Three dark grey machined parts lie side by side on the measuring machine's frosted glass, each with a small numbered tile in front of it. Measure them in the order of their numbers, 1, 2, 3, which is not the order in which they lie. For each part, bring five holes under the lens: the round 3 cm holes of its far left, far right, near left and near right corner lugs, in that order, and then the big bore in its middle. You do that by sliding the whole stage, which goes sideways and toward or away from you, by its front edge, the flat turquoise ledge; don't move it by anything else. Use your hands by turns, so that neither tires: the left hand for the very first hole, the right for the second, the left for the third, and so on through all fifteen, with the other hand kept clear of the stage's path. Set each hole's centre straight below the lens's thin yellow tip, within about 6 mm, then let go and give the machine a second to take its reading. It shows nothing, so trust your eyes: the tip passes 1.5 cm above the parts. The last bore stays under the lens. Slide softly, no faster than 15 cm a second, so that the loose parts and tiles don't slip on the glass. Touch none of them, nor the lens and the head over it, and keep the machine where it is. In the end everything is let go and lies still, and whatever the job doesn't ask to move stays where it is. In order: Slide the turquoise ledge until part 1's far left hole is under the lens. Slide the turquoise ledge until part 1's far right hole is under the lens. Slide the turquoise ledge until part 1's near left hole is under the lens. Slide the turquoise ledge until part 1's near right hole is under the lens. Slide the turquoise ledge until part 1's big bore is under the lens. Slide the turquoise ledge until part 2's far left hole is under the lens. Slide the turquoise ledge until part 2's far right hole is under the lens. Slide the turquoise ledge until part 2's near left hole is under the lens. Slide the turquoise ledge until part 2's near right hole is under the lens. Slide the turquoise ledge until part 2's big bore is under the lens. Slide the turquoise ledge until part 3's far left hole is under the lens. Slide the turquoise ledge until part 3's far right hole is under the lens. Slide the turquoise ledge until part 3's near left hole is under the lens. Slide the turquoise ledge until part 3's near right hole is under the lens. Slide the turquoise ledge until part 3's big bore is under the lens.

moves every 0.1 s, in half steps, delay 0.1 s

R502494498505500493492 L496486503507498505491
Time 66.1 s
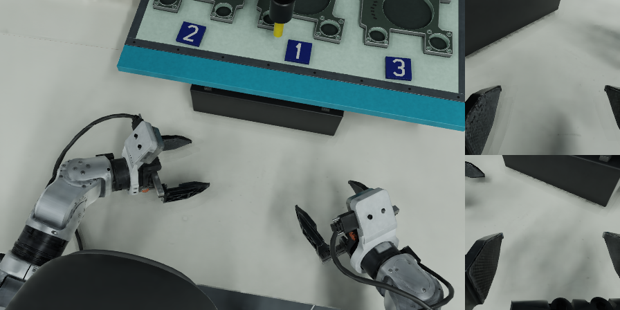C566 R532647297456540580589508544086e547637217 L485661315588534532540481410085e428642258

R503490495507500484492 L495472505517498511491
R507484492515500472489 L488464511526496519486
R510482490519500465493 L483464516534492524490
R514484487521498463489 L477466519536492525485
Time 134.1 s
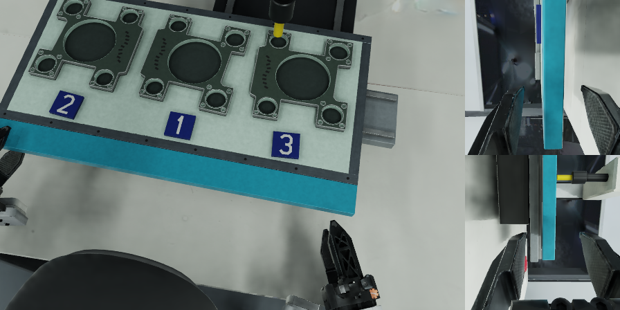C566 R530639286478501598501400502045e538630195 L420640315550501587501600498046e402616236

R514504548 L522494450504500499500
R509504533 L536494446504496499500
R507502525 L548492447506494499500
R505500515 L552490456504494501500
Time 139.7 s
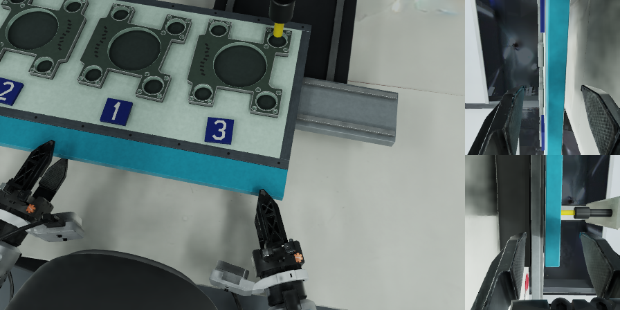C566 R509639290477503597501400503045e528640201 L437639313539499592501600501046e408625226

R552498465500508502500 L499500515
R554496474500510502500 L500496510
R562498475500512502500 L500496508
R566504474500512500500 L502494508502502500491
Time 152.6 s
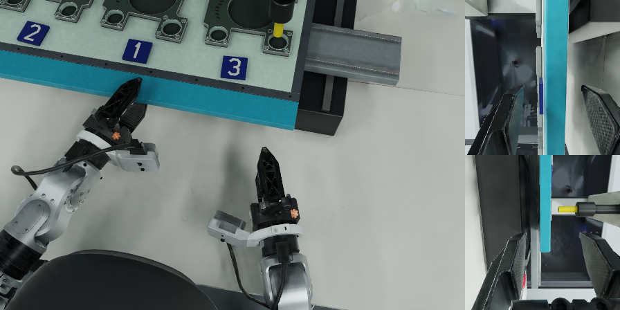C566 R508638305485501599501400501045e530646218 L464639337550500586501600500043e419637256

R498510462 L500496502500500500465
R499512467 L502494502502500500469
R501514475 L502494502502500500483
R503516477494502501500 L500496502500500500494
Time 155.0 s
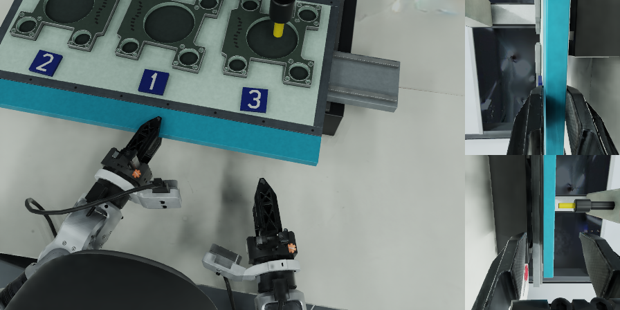C566 R508639297486502599502400502045e529643209 L471639323547500588501600499014e422641246

L514496489502508500490
L514498489502506500490
L514496489502506500490
L514496489502506500490
L512498491502506500490
L511498494
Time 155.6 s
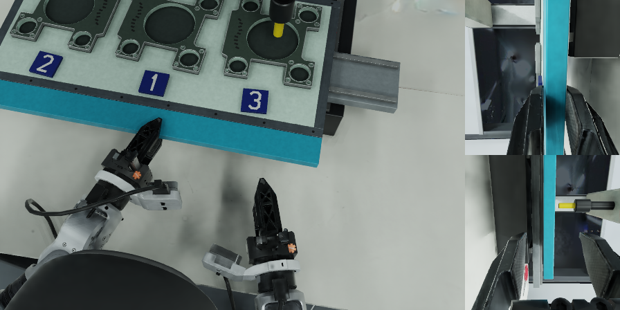C566 R508639297486502599502400502045e529643209 L472639323547500588501600499014e422641246

L509496496
L507498496
hold
hold
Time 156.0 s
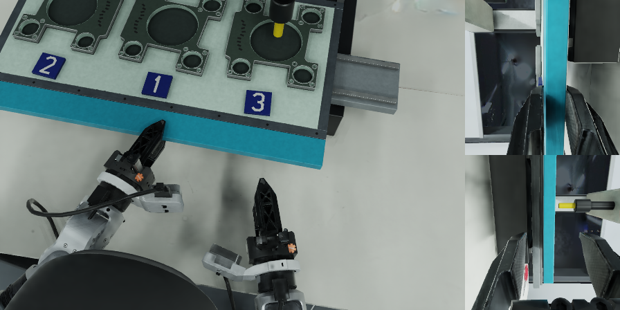C566 R508639297486502599502400502045e529643209 L473639322549500587501600500014e422641246

hold
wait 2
L498498502500500500533
L498498502500500500533
L484504510498492498524
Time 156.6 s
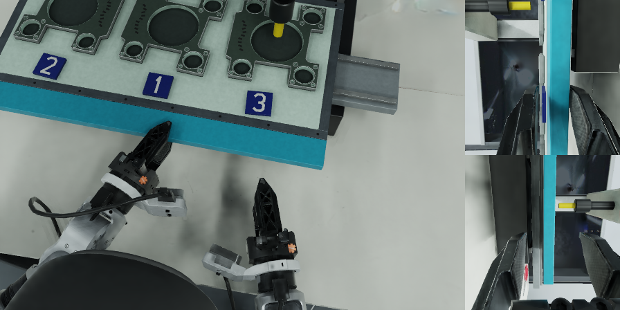C566 R508639297486502599502400502045e529643209 L476637320554497584502600502041e422641246

L478512511494490501505
L483512508496492501500
L491510504
L495506503
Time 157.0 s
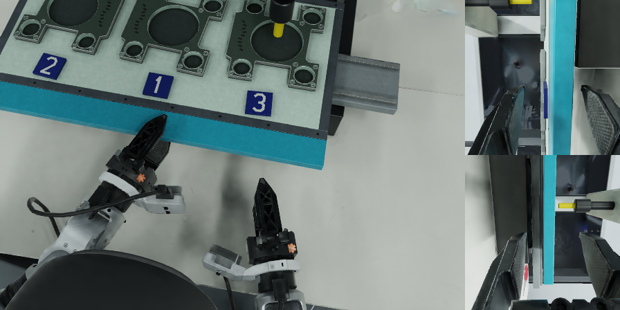C566 R508639297486502599502400502045e529643209 L474638321550499586501600501046e421641245

L496502493
L497500484
L496496470
L496492462
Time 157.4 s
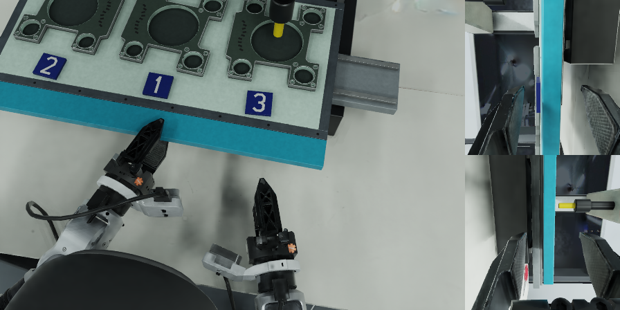C566 R508639297486502599502400502045e529643209 L473639319549500587501600499046e421641243

L496492452
L498492453
L500492463
L500492469
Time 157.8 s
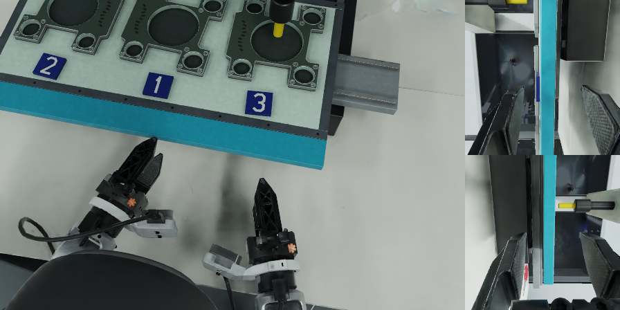C566 R508639297486502599502400502045e529643209 L471639312549500587501600499046e419640236

L500494471
L501494475
L502494479
L502496481
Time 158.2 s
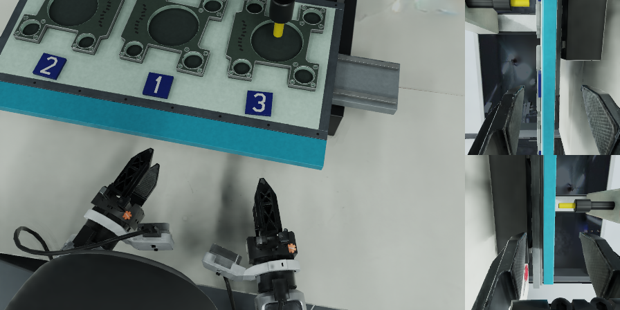C566 R508639297486502599502400502045e529643209 L470639308549499587501600500046e418638233

L503498483
L503498483
L503498483
L503498485
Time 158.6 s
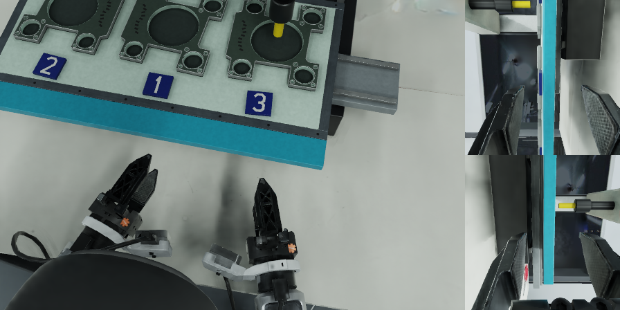C566 R508639297486502599502400502045e529643209 L470639306549499587501600500046e417637231

L503498487
L504498489
L504498491
L505498493
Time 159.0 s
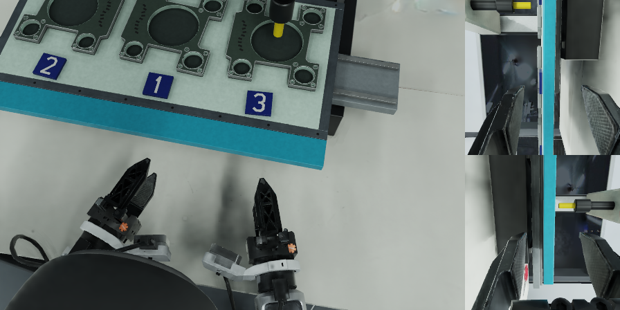C566 R508639297486502599502400502045e529643209 L470639305549499587501600500046e417637230

L505500495
L505500495
L503500495
hold
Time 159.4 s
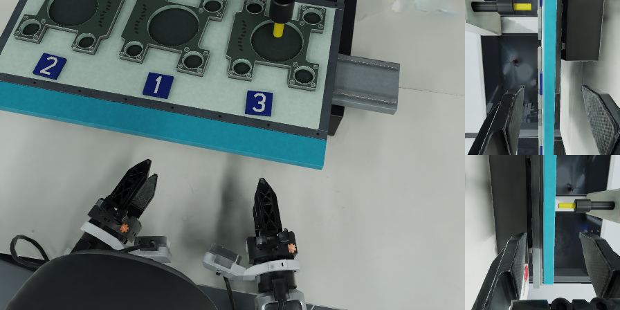C566 R508639297486502599502400502045e529643209 L470639304550499587502600501046e417637230

hold
hold
hold
hold
